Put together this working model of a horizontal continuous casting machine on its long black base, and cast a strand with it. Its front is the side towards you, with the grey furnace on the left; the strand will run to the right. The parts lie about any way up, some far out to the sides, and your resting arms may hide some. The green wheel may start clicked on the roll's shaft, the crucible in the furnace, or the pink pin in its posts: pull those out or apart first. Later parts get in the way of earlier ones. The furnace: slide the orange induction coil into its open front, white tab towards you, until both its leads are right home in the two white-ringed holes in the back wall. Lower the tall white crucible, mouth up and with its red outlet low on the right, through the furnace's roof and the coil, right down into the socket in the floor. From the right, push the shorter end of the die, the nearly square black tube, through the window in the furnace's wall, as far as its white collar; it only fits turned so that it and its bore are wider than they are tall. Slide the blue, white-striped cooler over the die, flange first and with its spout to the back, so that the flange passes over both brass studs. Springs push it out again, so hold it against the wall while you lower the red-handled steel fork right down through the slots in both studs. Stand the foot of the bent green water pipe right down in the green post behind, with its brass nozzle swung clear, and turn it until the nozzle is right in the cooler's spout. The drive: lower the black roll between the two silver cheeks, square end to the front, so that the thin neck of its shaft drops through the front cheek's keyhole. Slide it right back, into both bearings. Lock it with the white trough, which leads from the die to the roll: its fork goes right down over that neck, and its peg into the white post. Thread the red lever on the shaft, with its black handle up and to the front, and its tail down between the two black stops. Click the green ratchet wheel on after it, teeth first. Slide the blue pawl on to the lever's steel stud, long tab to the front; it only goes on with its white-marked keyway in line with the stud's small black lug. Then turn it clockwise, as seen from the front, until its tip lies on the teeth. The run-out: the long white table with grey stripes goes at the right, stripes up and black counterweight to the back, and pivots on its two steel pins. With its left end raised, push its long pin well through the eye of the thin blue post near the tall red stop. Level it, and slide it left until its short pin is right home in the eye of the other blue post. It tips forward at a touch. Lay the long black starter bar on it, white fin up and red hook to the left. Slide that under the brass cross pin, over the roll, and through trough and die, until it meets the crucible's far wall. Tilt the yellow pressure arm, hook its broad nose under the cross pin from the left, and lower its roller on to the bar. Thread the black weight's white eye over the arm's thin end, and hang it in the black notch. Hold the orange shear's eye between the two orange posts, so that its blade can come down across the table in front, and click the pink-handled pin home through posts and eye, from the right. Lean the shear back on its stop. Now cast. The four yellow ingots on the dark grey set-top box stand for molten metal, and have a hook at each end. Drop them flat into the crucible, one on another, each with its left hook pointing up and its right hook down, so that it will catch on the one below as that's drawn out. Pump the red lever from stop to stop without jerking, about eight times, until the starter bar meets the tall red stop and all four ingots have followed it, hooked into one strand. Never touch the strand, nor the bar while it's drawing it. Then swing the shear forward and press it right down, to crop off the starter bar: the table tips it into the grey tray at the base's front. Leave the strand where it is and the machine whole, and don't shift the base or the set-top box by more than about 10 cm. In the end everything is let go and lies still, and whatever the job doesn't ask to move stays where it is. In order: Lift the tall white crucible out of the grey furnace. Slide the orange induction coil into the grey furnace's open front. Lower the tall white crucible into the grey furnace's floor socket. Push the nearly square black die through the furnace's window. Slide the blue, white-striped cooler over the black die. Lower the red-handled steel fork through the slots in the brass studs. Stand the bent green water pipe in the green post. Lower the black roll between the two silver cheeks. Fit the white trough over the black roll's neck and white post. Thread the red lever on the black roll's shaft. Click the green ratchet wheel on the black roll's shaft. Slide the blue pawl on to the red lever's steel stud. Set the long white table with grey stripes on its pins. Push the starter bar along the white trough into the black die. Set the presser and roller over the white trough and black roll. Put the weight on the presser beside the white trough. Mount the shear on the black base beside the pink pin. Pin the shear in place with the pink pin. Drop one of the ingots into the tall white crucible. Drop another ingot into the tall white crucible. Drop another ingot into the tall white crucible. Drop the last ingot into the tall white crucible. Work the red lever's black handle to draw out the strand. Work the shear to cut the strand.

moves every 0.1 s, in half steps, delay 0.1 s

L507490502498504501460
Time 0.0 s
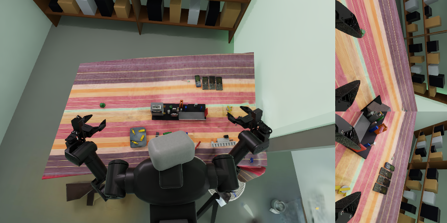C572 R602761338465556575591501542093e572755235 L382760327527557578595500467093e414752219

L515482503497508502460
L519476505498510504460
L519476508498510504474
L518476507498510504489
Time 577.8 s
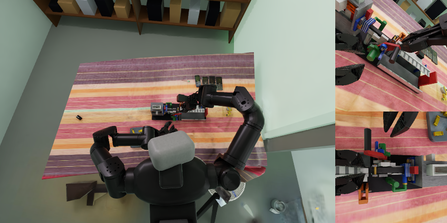C572 R520796347463593501503501600012e587672306 L503800321536567565553542426022e402730277

R490500500
R493500500
R493500500
R493502500
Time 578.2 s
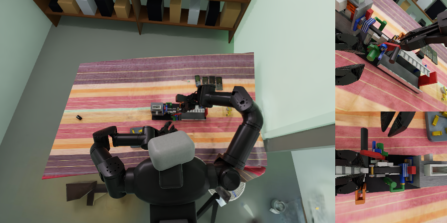C572 R518796347463593501503501600012e586672307 L503800321536567565553542426022e402730277

R491502502
R493500500
R493500500
R493500500
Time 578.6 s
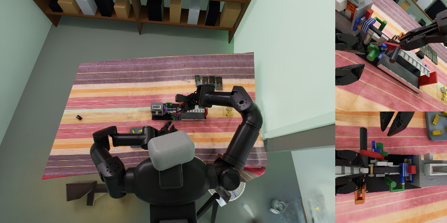C572 R518796347463593501503501600012e585672307 L503800321536567565553542426022e402730277

R493500500
R493500500
R493500500
R494500499
R494500499
R493500500
R493500500
R494500499
R494500499
R493500500
R497500500
R500500500
R500500500500500500514
R499500498500500500511
R499500498500500500509
hold
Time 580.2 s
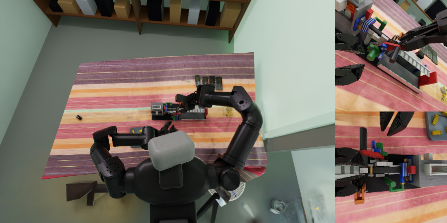C572 R518796347463593501503501600020e585672307 L503800321536567565553542426022e402730277

hold
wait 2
R506490501
R510478500
R514472502
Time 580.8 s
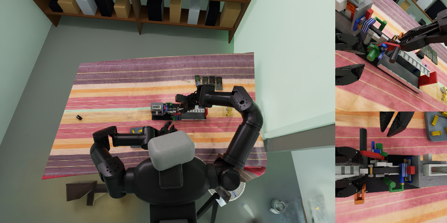C572 R518795347463593501503500600021e586671307 L503800321536567565553542426022e402730277

R513472500
R520478500499504498536
R526482501499506498536
R528484501499506498528
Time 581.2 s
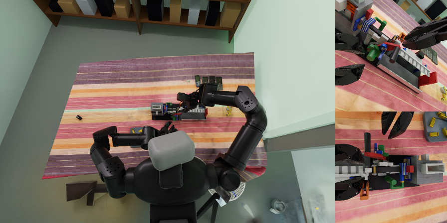C572 R521790347463593501505501600038e589668305 L503800321536567565553542426022e402730277

R527484499500506500511
R527484499500508500500
R527484499499508498500
R521486501
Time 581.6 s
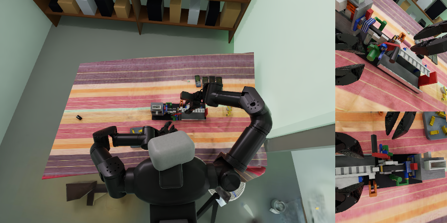C572 R526787347464593503510501600056e593666302 L503800321536567565553542426022e402730277

R523494500500506500500
R530502500500510500500
R534506499499514498500
R533506500499512498500
